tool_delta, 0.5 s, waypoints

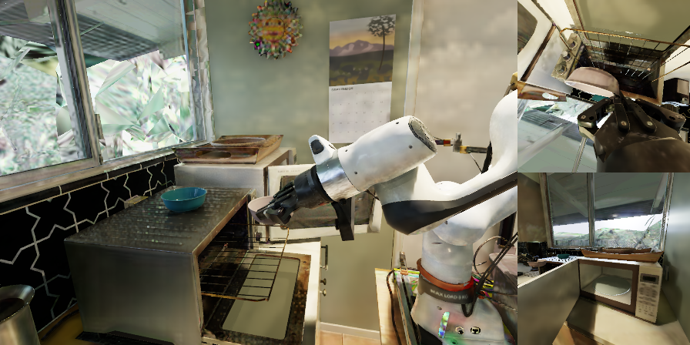R 0 224 556, -74 52 42, -32 27 -91, 6. Camera 499, -1 23 97, 100 4 0

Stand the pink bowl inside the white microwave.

R494496493501500498494
